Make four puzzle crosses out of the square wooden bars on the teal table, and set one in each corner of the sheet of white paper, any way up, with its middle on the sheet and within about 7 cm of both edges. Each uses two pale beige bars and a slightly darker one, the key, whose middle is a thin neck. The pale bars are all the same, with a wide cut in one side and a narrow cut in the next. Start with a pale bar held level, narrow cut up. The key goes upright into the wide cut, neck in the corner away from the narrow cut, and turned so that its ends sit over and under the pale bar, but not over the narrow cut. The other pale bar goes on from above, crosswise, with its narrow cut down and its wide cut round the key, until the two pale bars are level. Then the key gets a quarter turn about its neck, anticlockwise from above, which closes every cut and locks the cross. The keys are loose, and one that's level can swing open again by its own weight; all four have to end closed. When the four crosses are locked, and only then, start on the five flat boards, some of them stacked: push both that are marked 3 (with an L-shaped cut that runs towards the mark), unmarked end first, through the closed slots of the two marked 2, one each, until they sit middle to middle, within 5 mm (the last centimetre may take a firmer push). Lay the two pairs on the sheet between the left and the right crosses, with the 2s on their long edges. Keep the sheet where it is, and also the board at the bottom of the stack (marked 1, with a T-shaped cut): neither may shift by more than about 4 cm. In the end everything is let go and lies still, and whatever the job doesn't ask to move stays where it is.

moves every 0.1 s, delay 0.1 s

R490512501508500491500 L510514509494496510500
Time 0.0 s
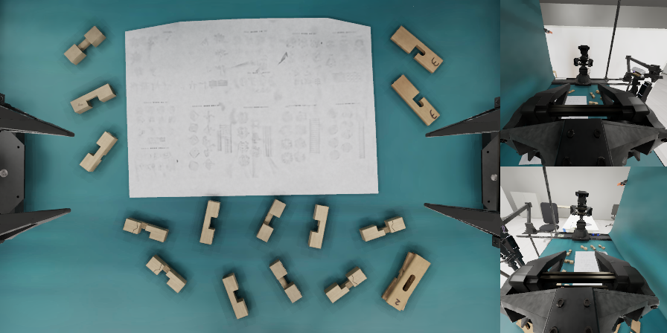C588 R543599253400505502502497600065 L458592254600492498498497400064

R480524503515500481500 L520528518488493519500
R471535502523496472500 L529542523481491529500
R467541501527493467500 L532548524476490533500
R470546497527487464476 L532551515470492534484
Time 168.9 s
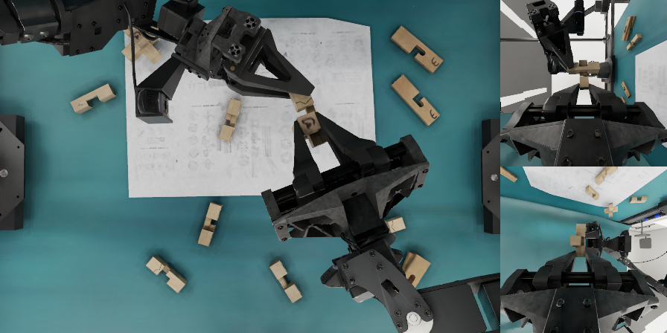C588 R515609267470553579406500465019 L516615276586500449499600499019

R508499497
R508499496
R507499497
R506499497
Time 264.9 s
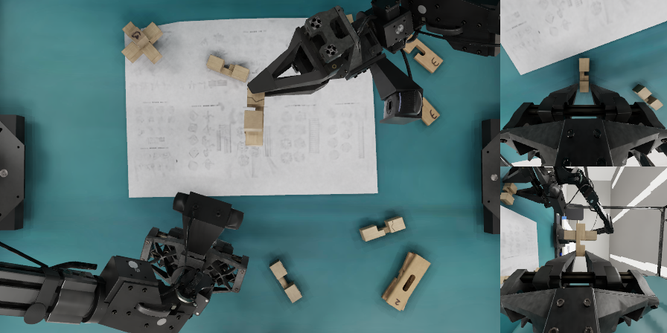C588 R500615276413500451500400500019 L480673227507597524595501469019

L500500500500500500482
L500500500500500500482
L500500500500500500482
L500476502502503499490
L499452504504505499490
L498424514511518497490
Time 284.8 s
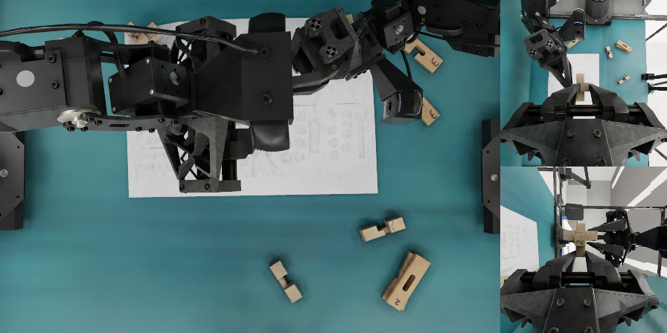C588 R500615276413500451499400500019 L503611267558582500502499400021

L500499499500500500482
L500499500500500500482
L500499500500500500482
L500500500500499500490
L500502500500498500490
L500501501500491500490
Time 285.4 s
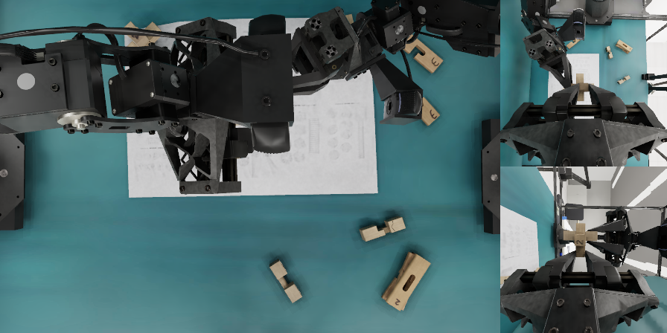C588 R500615276413500451499400500019 L503611267558582500503499400019

L500501501500484500490
L501501501500475500490
L501501502501469500490
L501501502502463501490
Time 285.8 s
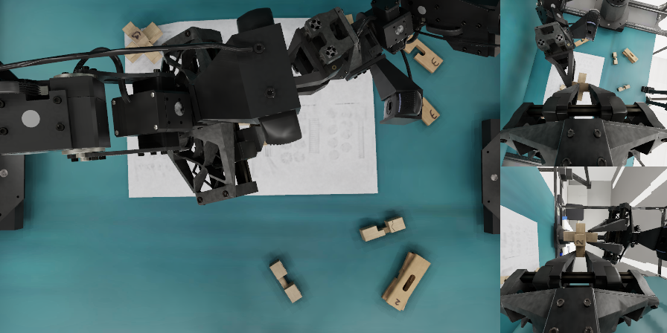C588 R500616276413501451499400500019 L503611268556582513528496404019

L501500502502459502490
L501500502502458502490
L501501502502457502490
L500500501502457502490
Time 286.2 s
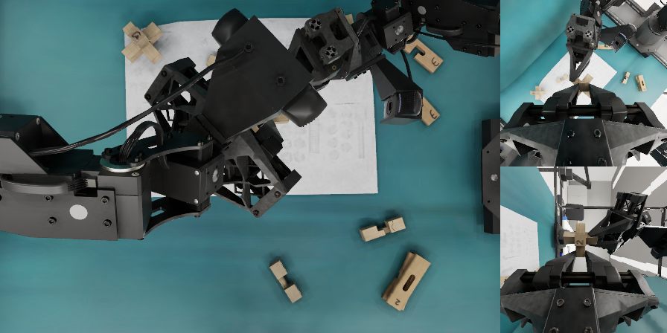C588 R500616275413501451499400500019 L503611269541583539572497431019

L500500501501456502490
L499500501501460501490
L499501500501463501490
L499501500500470501490
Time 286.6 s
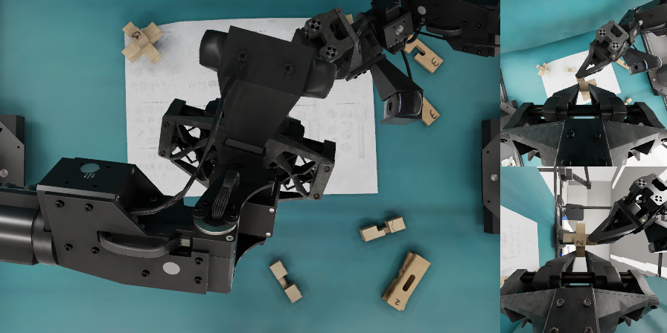C588 R500616275413500451499400500019 L502611270514583555597499478019

L499501500500476501490
L500500499500486501490
L500501499500494501490
hold
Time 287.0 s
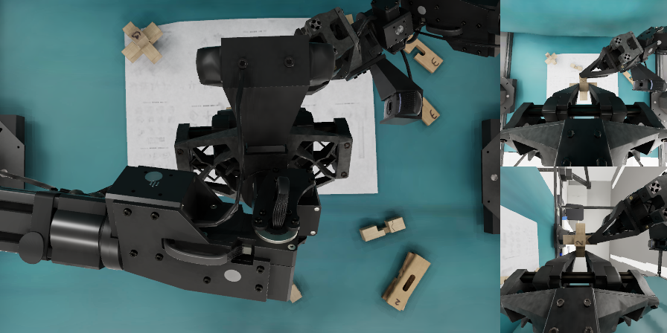C588 R500615275413500451499400500019 L502611270498582557600500503019

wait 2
L500501500
L498501501
R500500500500500500517
R500500500500500500517
R500500500500500500513
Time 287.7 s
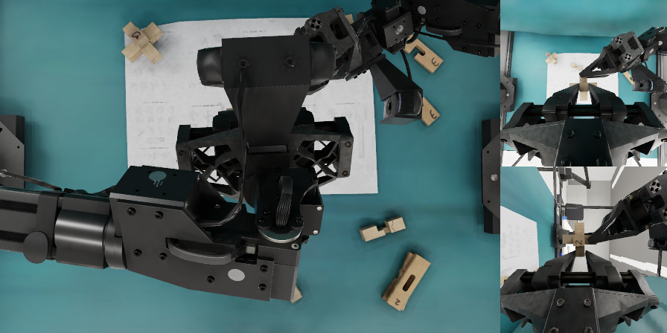C588 R500615276413500451500400501027 L502611270498583556600500504019

R501502499 L498498501
R501502498 L498497502
R501502499 L499496502
R501501499 L499496501
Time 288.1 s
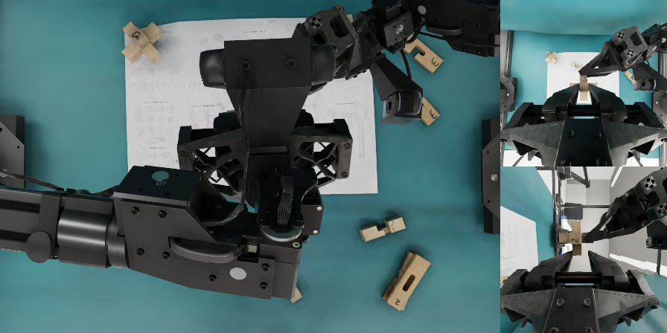C588 R500615276413499451500400501034 L502612270497583556600501504019

R516501509 L499496501
R532501520 L500497501
R518500541501506501500 L509504490500506499490
R496500554502511502500 L518511479500512499490
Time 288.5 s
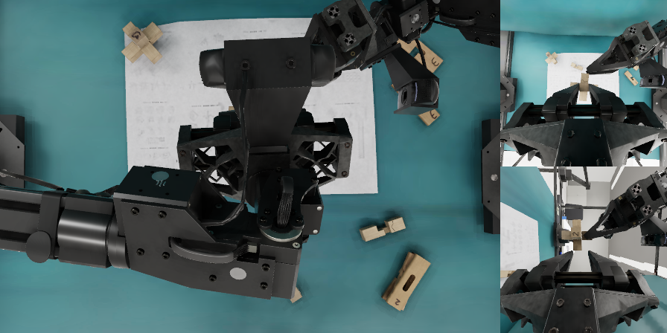C588 R505614280413500451501400500034 L502612270498583556600500503019

R480501548502511502515 L534526476500525500490
R476502539501510501515 L545541478501534502490
R484504523500506500508 L551550484501539501490
R492504511499503500500 L552552488501540501490
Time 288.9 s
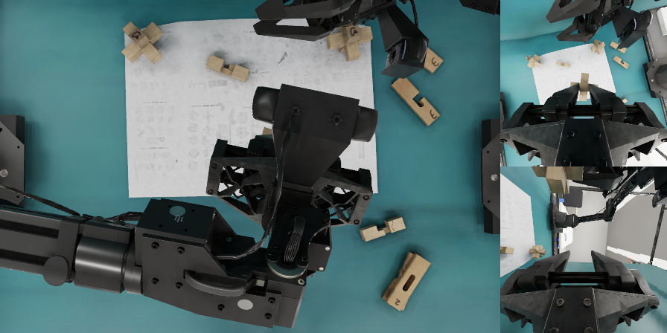C588 R501613295408499462503400497048 L513620262516582554596499473019

R496505505 L552552489500540501490
R498504503 L551553490500539501490
R498504502 L549555493500536501490
R498504502 L547557494499535500490
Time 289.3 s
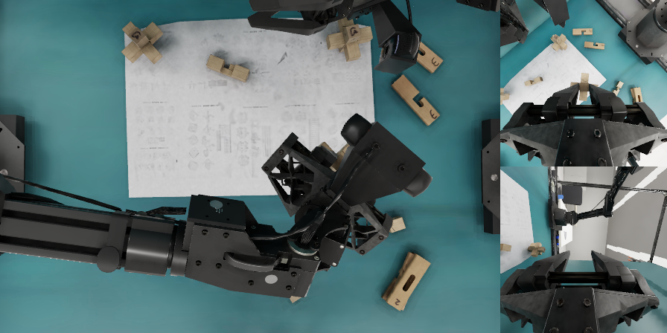C588 R500614297407498463503400497049 L533639255542582539567501426019

R499503502 L532553497499523500490
R499502501 L521545499498513498490
L510530502499505499490
L504520502
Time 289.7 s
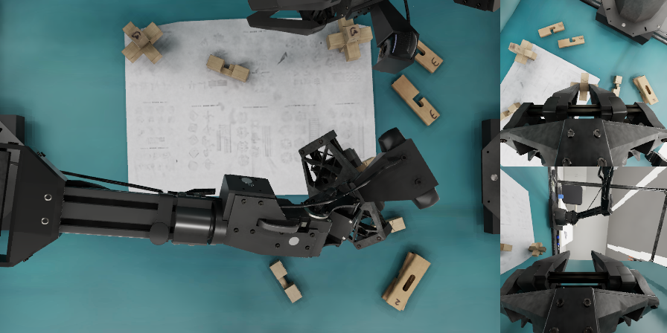C588 R500614297407498464503400498049 L541654254549582528550500413019

L501513503
L501510504
L501509504
L501508504
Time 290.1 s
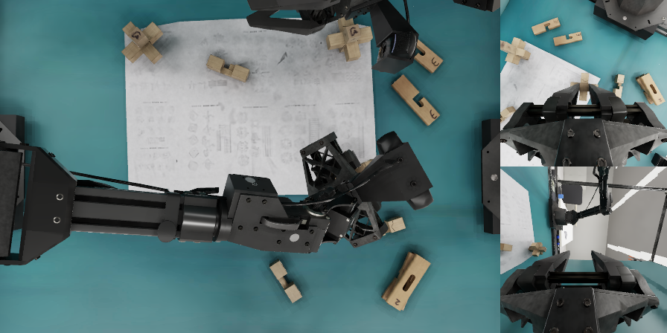C588 R500614297407498464503400498049 L542658253550582528548501412019

L501506504
L500504504
L501503504
L500503504
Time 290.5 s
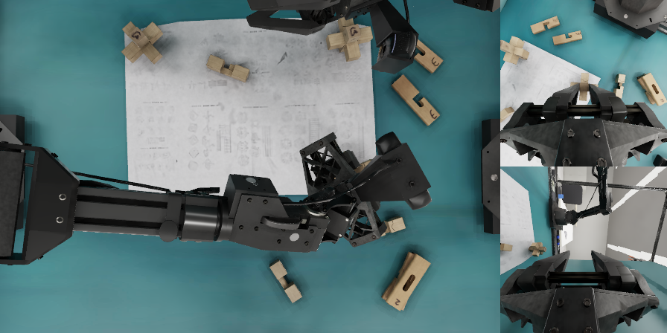C588 R500614297407498464503400498049 L542659253550582528548501412019

L501503504
L501502503
L500502502
hold
hold
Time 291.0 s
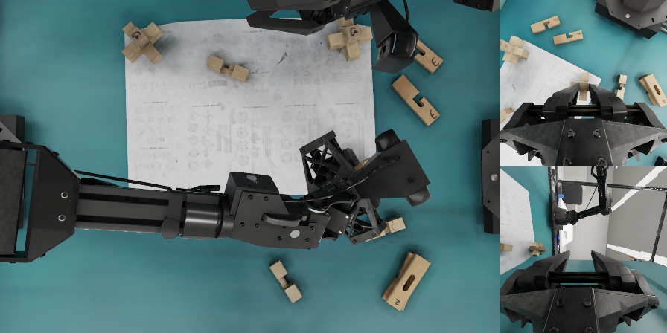C588 R500614297407498464503400498049 L542659254549582528548500412019

hold
hold
L500500500500500500516
L500501500500500500516
L500500500500500500513
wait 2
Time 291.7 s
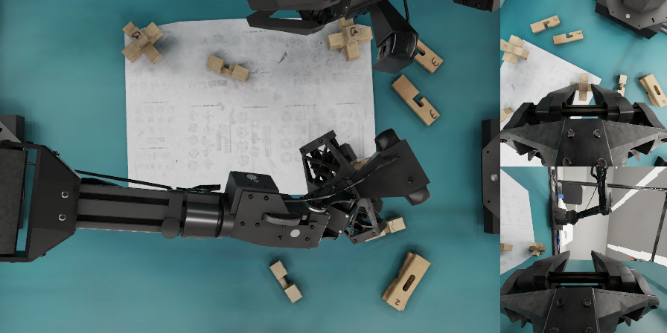C588 R500614297407498464503400498049 L542660254549582527548500412033

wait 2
L494481496
L487464492
R500501474499495499500 L501449475501503492500
R500502449498491498500 L520439458503507483500
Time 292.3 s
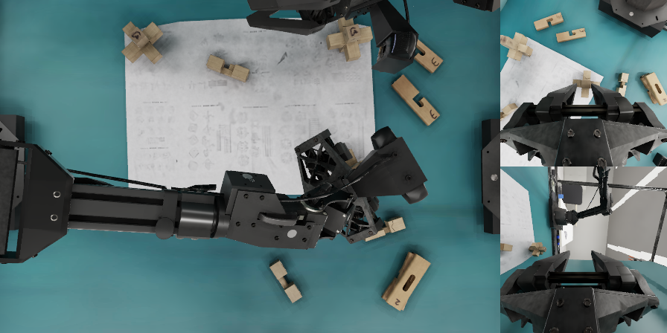C588 R500615297407498463503400498049 L540654254549582528550500413033

R502502435498488497500 L527475442505512484507
R504499434499487497500 L528505434505515486507
R505499459499492498500 L518531444505514493505
R504499481499497499500 L507548455505512499500
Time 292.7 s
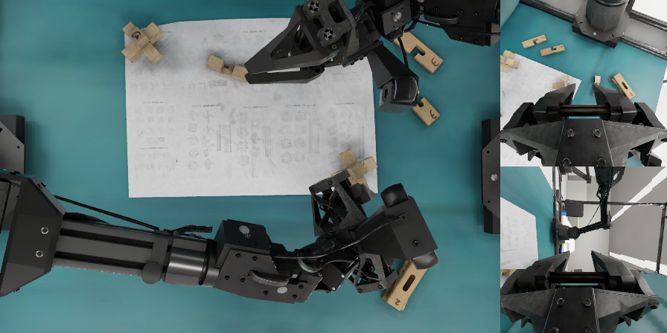C588 R499616279412500452500400500049 L546651237564573525539497408039

R503499494 L503530474503508500500
R503498497 L502513488502504500500
R502498497 L500502496
R502498497 L500500497
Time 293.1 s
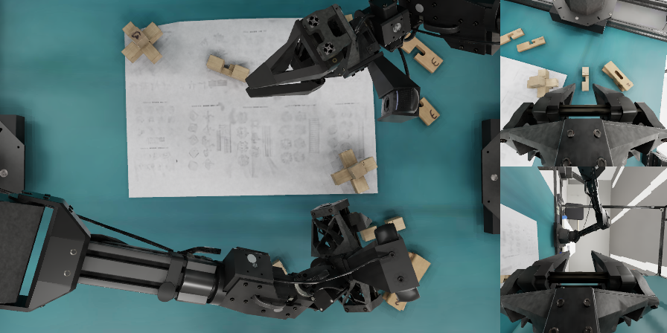C588 R499616276413500451499400500049 L547661229566572522532500405039

R502498498 L500500497
R501499498 L500501497
L500499498
hold
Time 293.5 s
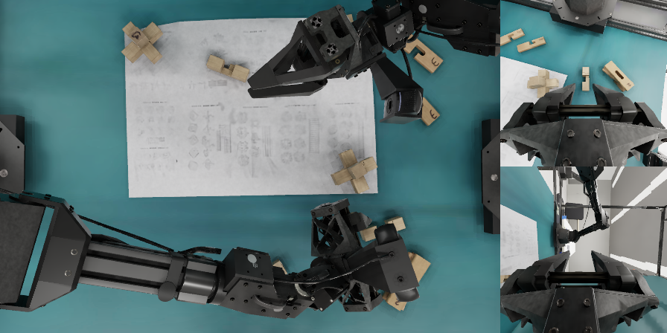C588 R500615276413500451500400500049 L547661229566572522531500405039

L500499498
hold
L500499498
L500499498
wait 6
L505508500
L509515499
L507521500
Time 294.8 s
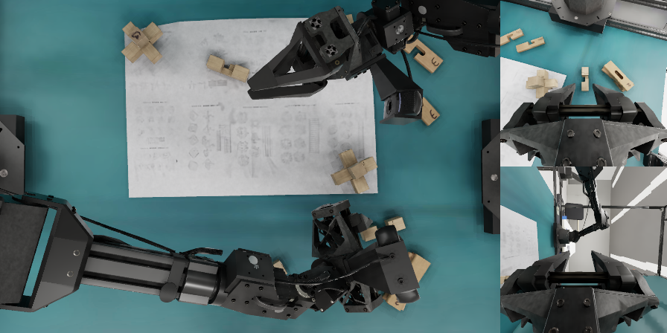C588 R500615276413500451499400501049 L548664228566572522531500405039

L504519501
L502516501
L502514502
L501510502
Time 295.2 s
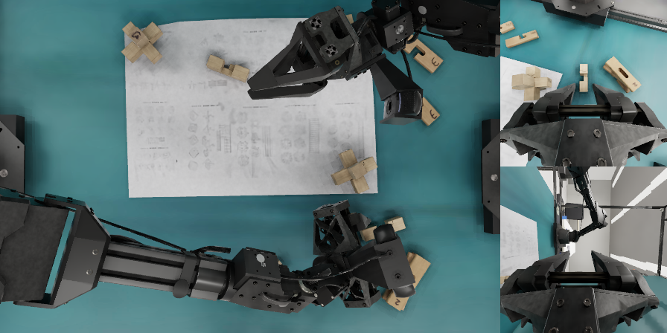C588 R500615276413500451499400501049 L549669228566572522531500405039

L501508502
L501505502
L500505502
L500502502
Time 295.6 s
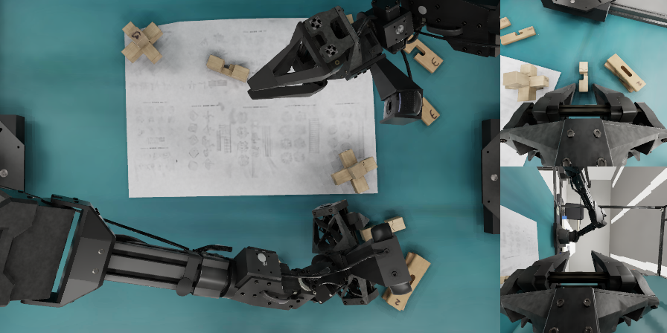C588 R500615276413500451499400501049 L549672228566572522531500405039

L500501502
L500501502
L500501502
L500502502
L500502501
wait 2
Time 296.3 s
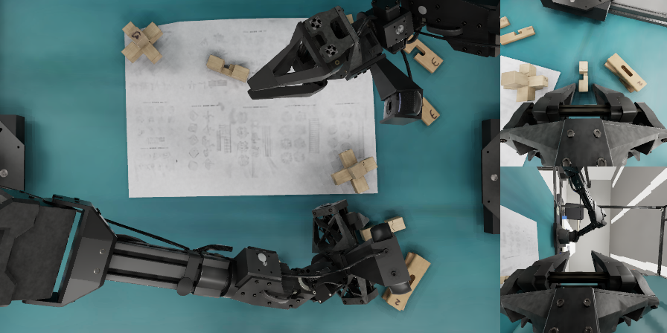C588 R500615276413500451499400501049 L549672228566572522531500405039

hold
L500500500500499500461
L500500500500499500461
L500499501500500499474
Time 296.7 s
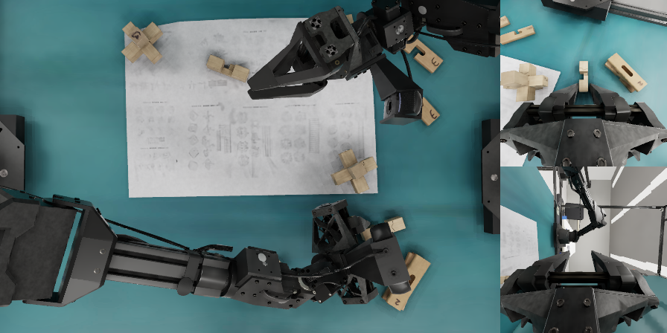C588 R500615276413500451499400501049 L549672228566572522532500405023

L501499500500500499482
L500499500500500500482
L499500500500500500482
L497477503500497501490
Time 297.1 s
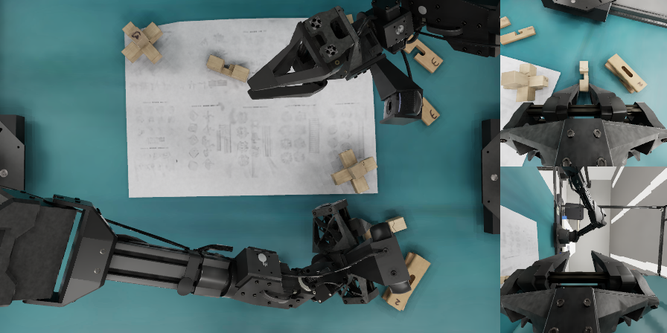C588 R500615276413500451499400501049 L550672228566571522532500405019

L495454506500494501490
L479432518498479502490
L466416528497465501490
L450416531497456500490
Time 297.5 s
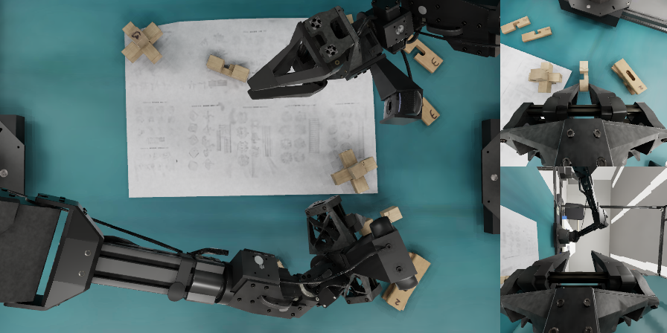C588 R500615276413500451499400501049 L544663233558575532547502412019

L440422529498454500490
L434426525500454499490
L430430522502455499490
L429433520504457497490
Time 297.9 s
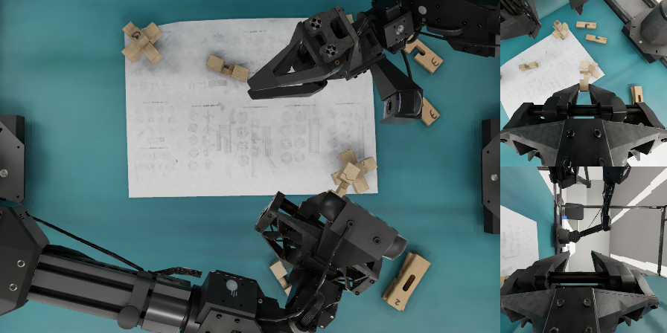C588 R500615276413500451499400501049 L521637246526576560590503457019

L430435519505459496490
L447450522505470497490
L462467526504481499490
L480483519502491500490
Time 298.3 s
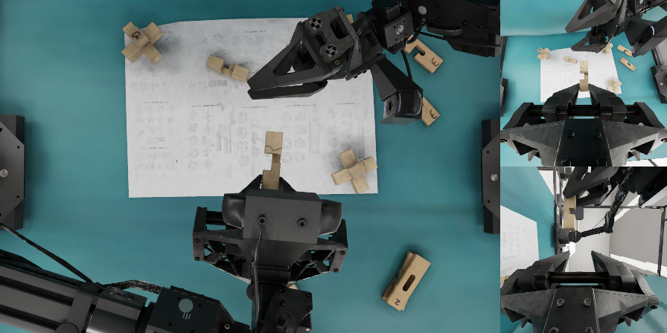C588 R500615276413500451499400501049 L504621252505572569600501492019

L489491513501495500490
L494494507
L496496503
L496495503
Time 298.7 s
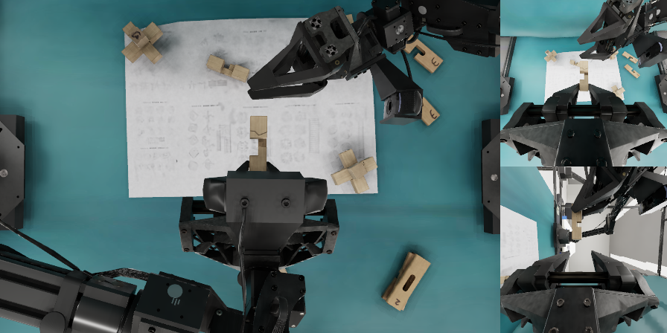C588 R500615276413500451499400501049 L502619255501572569600501497019

L496495503
L497496503
L499498502
L499499502
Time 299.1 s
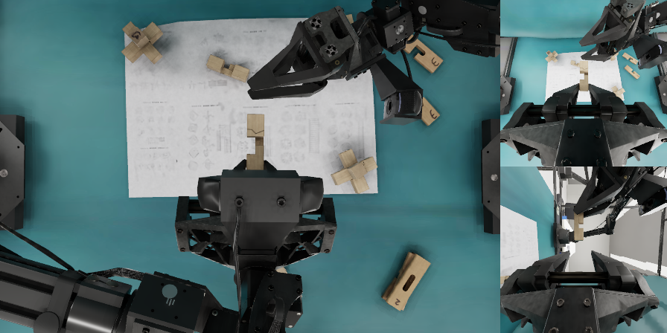C588 R500615276413500451499400501049 L501618256501572570600501498019

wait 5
L500498503499500499490
L500496506498500498490
L500496510
L500498512
L500500512
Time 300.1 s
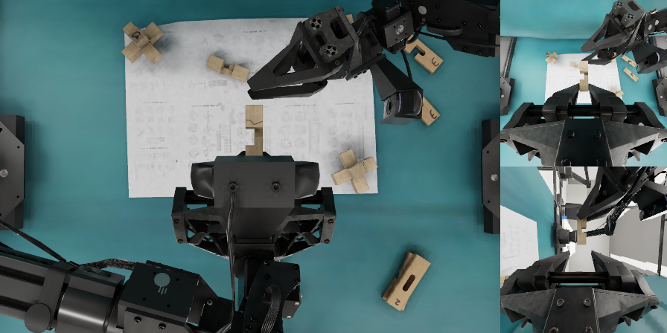C588 R500615276413500451499400501049 L501616259502572569600499499019

L500501512
L500501511
L500501511
L500500509
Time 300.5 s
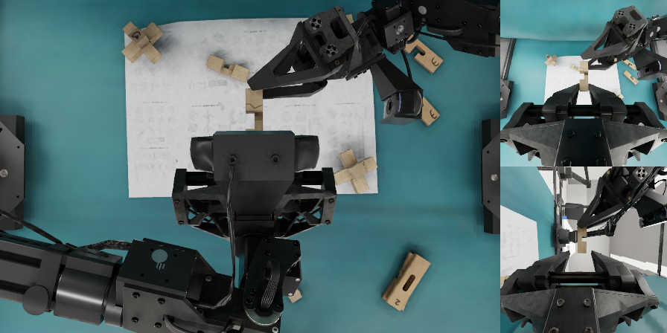C588 R500615276413500451499400501049 L501616263501573569600499500019

L500501507
L500501504
L500500502
R500500501500500500460
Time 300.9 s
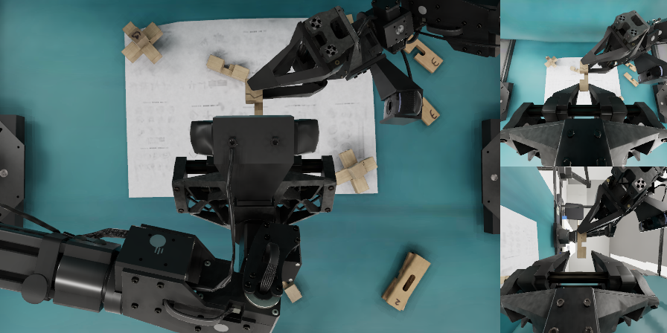C588 R500615276413500451499400501049 L501616265501573569600498500019

R500500500500500500460
R500500500500500500466
R500501499500499500482
R500501499501499500483
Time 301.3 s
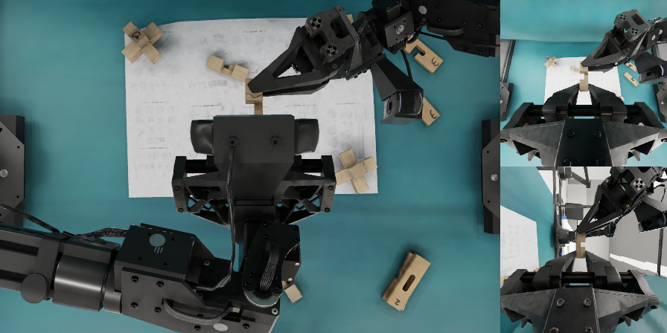C588 R500615276413500451500400501019 L501616265501573568600499499019

R500501500500500500483
hold
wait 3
L501500500500500500517
L500500500500500500517
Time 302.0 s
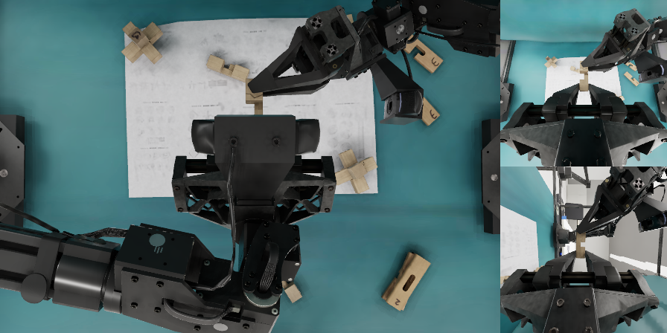C588 R500615276413500451500400501019 L501616265501573569600499499020

L500500500500500500515
hold
hold
hold
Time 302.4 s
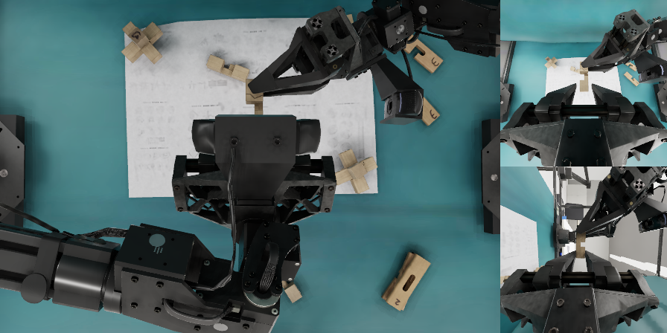C588 R500615276413500451500400500019 L501616265502573569600499498035

hold
L503500482498505504500
L505499464495511509500
L509514456490524518500
L513532454486536525500
R481500500 L513544461484541527505
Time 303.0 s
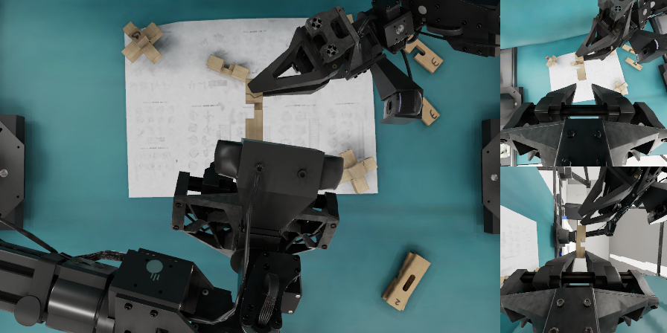C588 R500615276413500451500400501019 L501616256504578563597513478035

R462500501 L513546466484542526505
R454498498 L511548468484544524500
R455496497 L508550468484545522500
R472495498 L506549467483545519500
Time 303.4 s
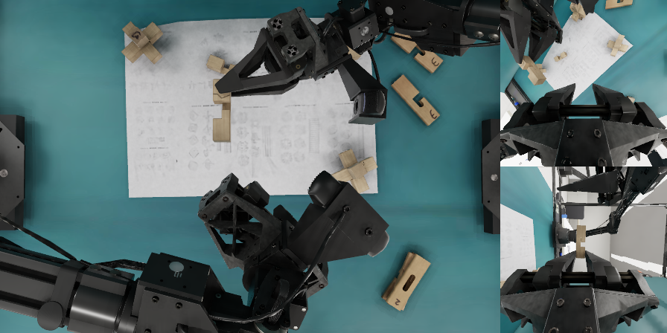C588 R489617276413501451499400501019 L505629244508589544562530428039

R486494500 L506549468483545518500
R495494502 L505547468483546514500
R497493502 L505546466483547512500
R497493502 L504544466483547508500
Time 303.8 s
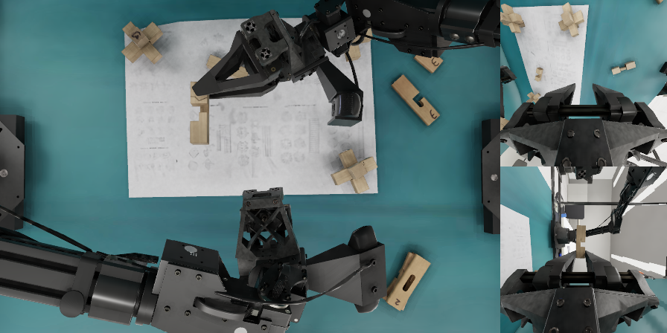C588 R484617276413501451499400501019 L507643232509598518495519402039

R498493502 L504542465482548505500
R498495501 L505539465483548500500
R499496500 L506537466483547497500
R500497500 L506532469485541494500
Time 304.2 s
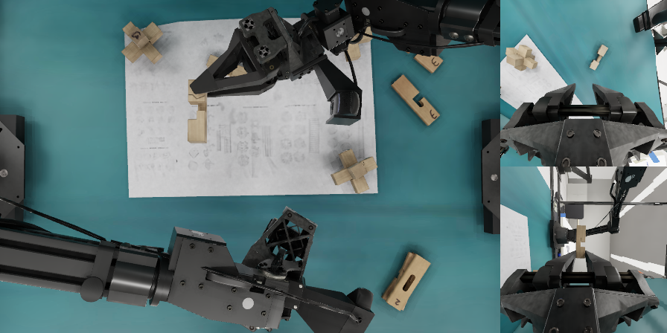C588 R484616276413500451499400501019 L508654221511599493436502423039

L505529472487536492500
L503521482491520495500
L501515491495507499500
L499511496497500502500
